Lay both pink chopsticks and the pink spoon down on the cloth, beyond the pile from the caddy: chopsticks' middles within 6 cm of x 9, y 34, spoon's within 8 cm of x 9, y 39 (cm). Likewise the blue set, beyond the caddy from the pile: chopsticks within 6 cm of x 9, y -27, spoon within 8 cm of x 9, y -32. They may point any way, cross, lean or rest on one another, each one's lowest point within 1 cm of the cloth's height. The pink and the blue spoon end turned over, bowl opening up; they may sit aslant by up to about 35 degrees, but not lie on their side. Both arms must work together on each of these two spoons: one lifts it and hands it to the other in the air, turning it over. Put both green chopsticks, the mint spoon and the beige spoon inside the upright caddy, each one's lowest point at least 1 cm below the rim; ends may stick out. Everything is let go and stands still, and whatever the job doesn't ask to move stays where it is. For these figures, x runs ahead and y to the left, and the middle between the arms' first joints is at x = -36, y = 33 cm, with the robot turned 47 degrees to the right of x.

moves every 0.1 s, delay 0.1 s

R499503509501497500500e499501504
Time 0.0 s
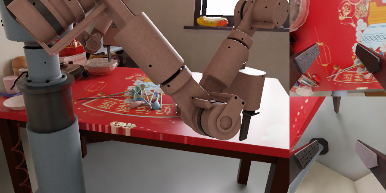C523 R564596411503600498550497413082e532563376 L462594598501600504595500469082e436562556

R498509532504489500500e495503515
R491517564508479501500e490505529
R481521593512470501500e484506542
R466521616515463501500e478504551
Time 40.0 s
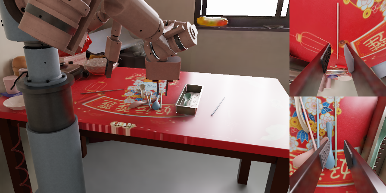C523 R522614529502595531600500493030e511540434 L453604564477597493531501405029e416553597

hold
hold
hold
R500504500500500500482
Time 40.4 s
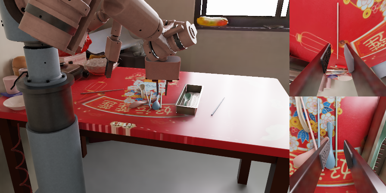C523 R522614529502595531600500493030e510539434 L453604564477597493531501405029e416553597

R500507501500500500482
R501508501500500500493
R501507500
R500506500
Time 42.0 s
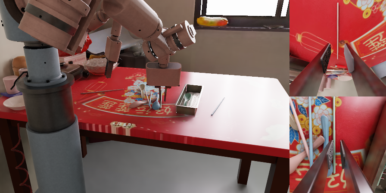C523 R523621529503595531600500493014e510540435 L453604564477597493531501405029e416553597

R500503500
R500503500
R500502500
R500502500
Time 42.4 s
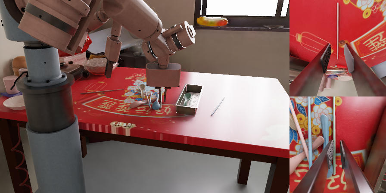C523 R523622530503595531600500493014e509540435 L453604564477597493531501405029e416553597

R500503499
R499503499
R500503499
Re501496501
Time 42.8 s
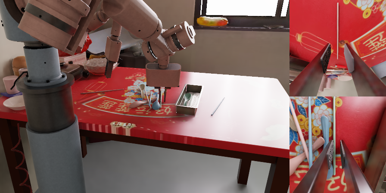C523 R523622530503595531600500493014e509540435 L453604564477597493531501405029e416553597

R500502499
hold
hold
R499501499
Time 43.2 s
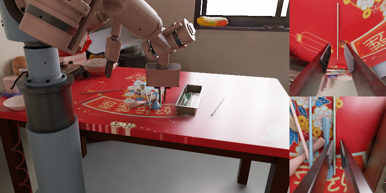C523 R523622531503595532600499494014e510539435 L453604564477597493531501405029e416553597

hold
R499502499
R500503499
R500503499
R500500500
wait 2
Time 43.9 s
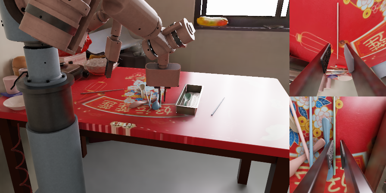C523 R522622531502595532600500493014e509539435 L453604564477597493531501405029e416553597

R500499499
R500499499
hold
hold
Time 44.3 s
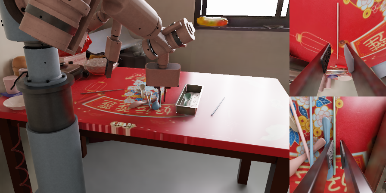C523 R522622531502595531600500493014e510539435 L453604564477597493531501405029e416553597

hold
R500493500
R500486500
R501490506503500500508
R501496512506500499508
R500499514506500499500
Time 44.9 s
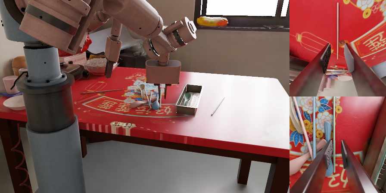C523 R523619532503594533600499494020e510538435 L453604564477597493531501405029e416553597

R500499514506500500500
R500499512505500500500
R500499512505500500500
R500498513506500499500
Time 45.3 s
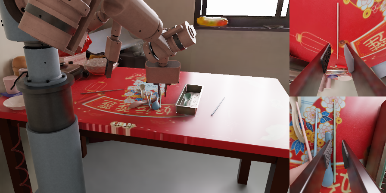C523 R523618537503591541600499493021e510541434 L453604564477597493531501405029e416553597

R500499512505500499500
R500500510504500500500
R500499509504500500500
R500499508504500500500
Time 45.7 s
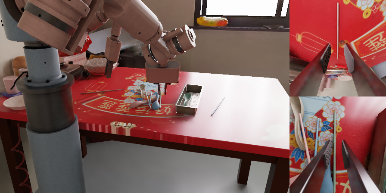C523 R523618542504588547600499493021e510542433 L453604564477597493531501405029e416553597

R500500506
R500500506503500500500
R499499507503500500500
R500499506503500500500e502499499
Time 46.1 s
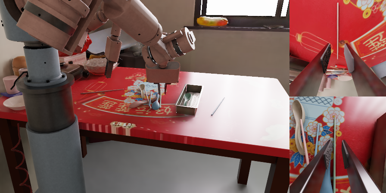C523 R523618545504586551600499493021e509544433 L453604564477597493531501405029e416553597

R500499505
R501499504502500499500
R500499505
R499500505502500500500
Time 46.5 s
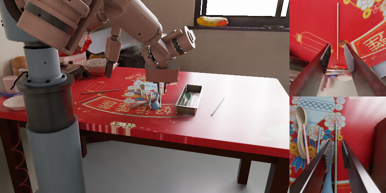C523 R523617547504584554600499493021e510543433 L453604564477597493531501405029e416553597

R499500504
R500499503
R501499503502500500500
R500499503
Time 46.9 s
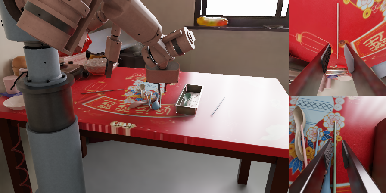C523 R523617548505583556600499493021e509544433 L453604564477597493531501405029e416553597

R500500502
R500500503
R500499503501500500500
R499499503
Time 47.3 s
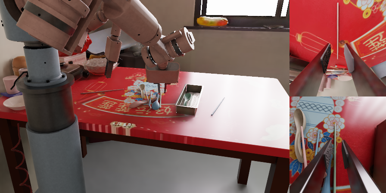C523 R523618549505582557600499493021e509544433 L453604564477597493531501405029e416553597

R499500503502500500500
R500499503
R500500502
R500499503501500500500
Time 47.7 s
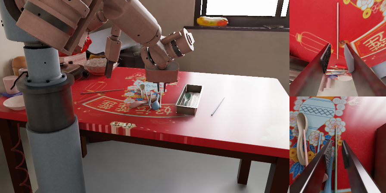C523 R523617551504581558600499493021e509544433 L453604564477597493531501405029e416553597

R500499503
hold
hold
hold
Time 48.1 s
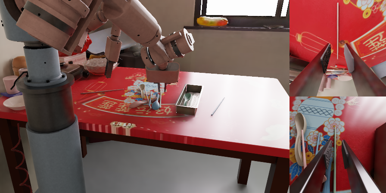C523 R523617551505581559600499493021e508544433 L453604564477597493531501405029e416553597

hold
R499502501
R498504501
R497504502
R497504502
R498503501
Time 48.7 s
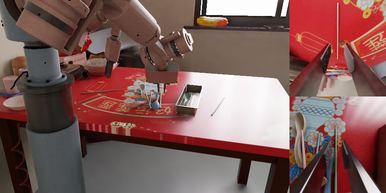C523 R523618552505581559600500493021e508544434 L453604564477597493531501405029e416553597

R498503501
R499503501
R500503500
R500503500
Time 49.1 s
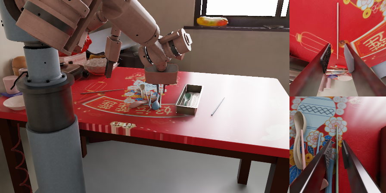C523 R522619552504580559600500493021e507544434 L453604564477597493531501405029e416553597

R500502500
R500502500
R500503500
R499503500
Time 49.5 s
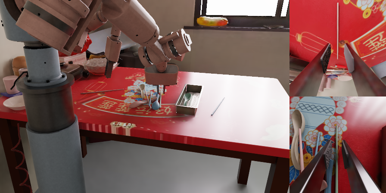C523 R522621552505581559600500493021e506544434 L453604564477597493531501405029e416553597

R500502500
R500502500
R500502500
R500502500
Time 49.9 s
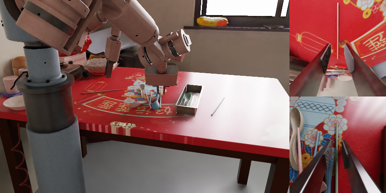C523 R522622552505581559600500493021e506544434 L453604564477597493531501405029e416553597

R500502500
R500503500
hold
hold
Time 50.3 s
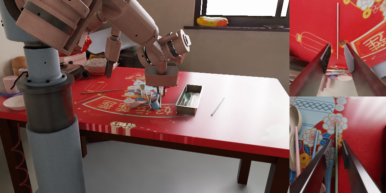C523 R522622552505581559600499493021e506544435 L453604564477597493531501405029e416553597

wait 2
R499501500
R499502500
R500503500
R500503499
R500500500
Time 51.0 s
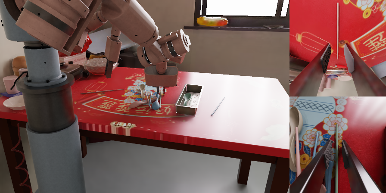C523 R522622553504580560600500493021e506544435 L453604564477597493531501405029e416553597

R500500500
hold
hold
R500501500500500500479
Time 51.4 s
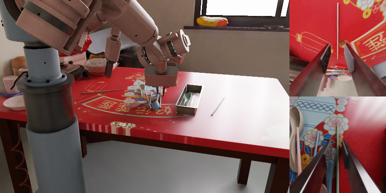C523 R522622553504580560600500493021e505544435 L453604564477597493531501405029e416553597

R500500500500500500479
hold
hold
hold
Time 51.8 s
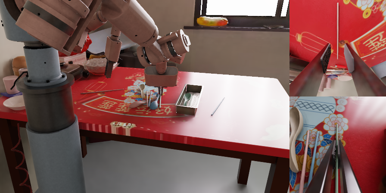C523 R522622553504580560600500493003e506544435 L453604564477597493531501405029e416553597

R500493500
R500485500
R500477500
R501472500
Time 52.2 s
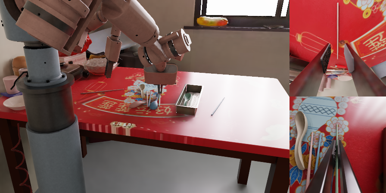C523 R521618553504580559600501493003e507544434 L453604564477597493531501405029e416553597

R502470500
R502470500
R501483500
R501495500
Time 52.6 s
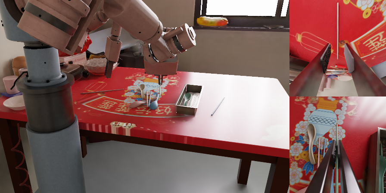C523 R521607553504580560600500493003e510542433 L453604564477597493531501405029e416553597

hold
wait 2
R544504488500507498498e510499493
R623510459499521494498e530498479
R598508465498516496498e523498483
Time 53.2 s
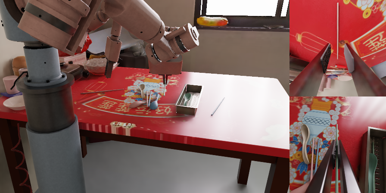C523 R536608549511580559599498485003e513542431 L453604564477597493531501405029e416553597

R573504467498512497498e517497487
R540500482500507498498e510499491
R517501492
hold
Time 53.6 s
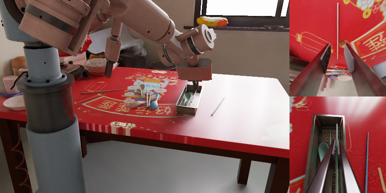C523 R564610537524581554595492469003e521541426 L453604564477597493531501405029e416553597

hold
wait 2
R498505501
R496510503
R497514502
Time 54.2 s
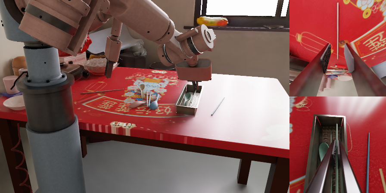C523 R563611538524580554595492470003e520541426 L453604564477597493531501405029e416553597

R499514501
R499509500
R499505500
R500504500
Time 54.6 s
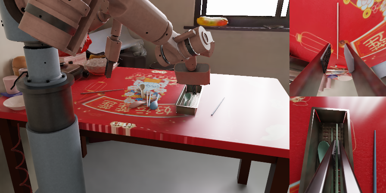C523 R563615538524580554595493470003e519542427 L453604564477597493531501405029e416553597

R500503500500501501514
R500501500500501501513
R500500500500500500505
hold
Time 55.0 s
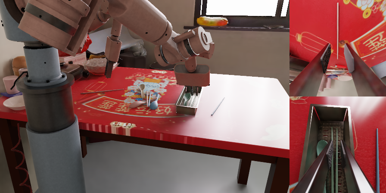C523 R563617538523581554595493469015e518542427 L453604564477597493531501405029e416553597

hold
hold
R500492500
R500485500
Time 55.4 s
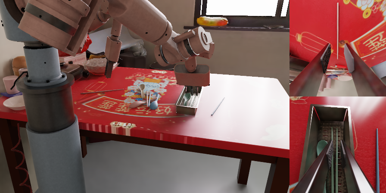C523 R562616538523581554595494469015e519541427 L453604564477597493531501405029e416553597

R501479500500500500515
R501477499500500500515
R501475500500500499505
R501475500
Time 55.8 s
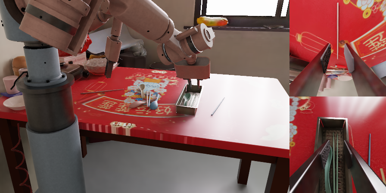C523 R562607539523581554595494469030e520540427 L453604564477597493531501405029e416553597

R501485500
R501496500
hold
hold
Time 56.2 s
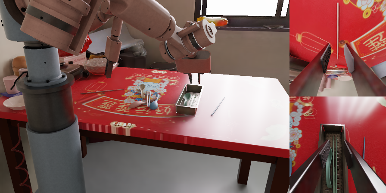C523 R562602539524580555595493469030e521539427 L453604564477597493531501405029e416553597

R463514513500493501500e489512503
R377537537502477502500e463535509
R397529529502481502500e470529506
R372523527504479504500e461530506
R368514526506478503500e459528506
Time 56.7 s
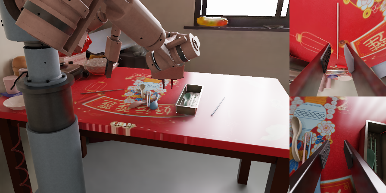C523 R525612549508579560600495493030e511548429 L453604564477597493531501405029e416553597

R419507513503488503500e475516503
R482501502
hold
hold
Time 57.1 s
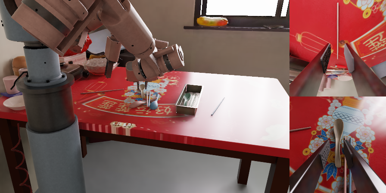C523 R498615553497577564600498508030e502554430 L453604564477597493531501405029e416553597

hold
hold
R500504503501501501492
R501508505502501501492
R500511503
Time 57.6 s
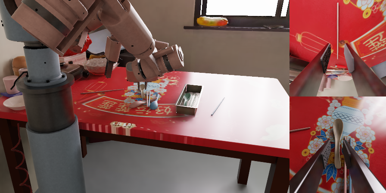C523 R498616554497576565600498507025e502554430 L453604564477597493531501405029e416553597

R500511501
R499508500
R499506500
R500503500500500500477
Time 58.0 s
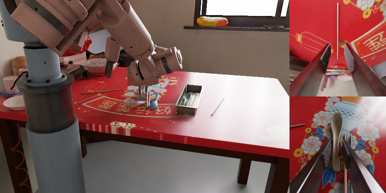C523 R499620554497576565600498507024e501555430 L453604564477597493531501405029e416553597

R500501500500500500477e504498500
R499500500500500500489
R500500500500500500489
R500500500500500500489
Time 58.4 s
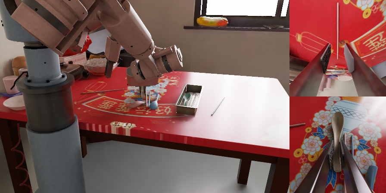C523 R498621554497576565600498507012e501554430 L453604564477597493531501405029e416553597

R500492500
R500485500
R500472500
R501462500
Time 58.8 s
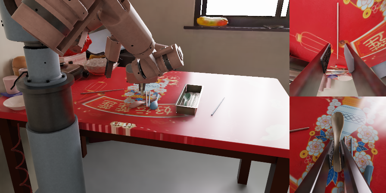C523 R497616555496576565600499507012e502554430 L453604564477597493531501405029e416553597

R501476501
R501494500
hold
hold
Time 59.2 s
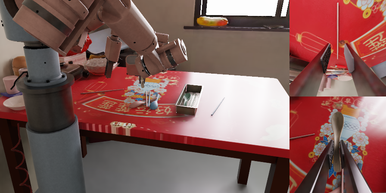C523 R498607555497576565600498507012e504551430 L453604564477597493531501405029e416553597

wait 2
R507500496500501501490e503502496
R527500485500505502490e512509486
R551501470500511502490e521516472
R571501454500514502490e527520460
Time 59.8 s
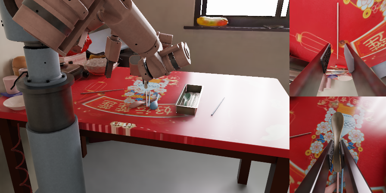C523 R505607551499576566600500501012e508554426 L453604564477597493531501405029e416553597

R582499442499516501490e529521452
R584498433499517500490e527518448
R575496434499515498490e523515449
R560497442499513497490e517510458
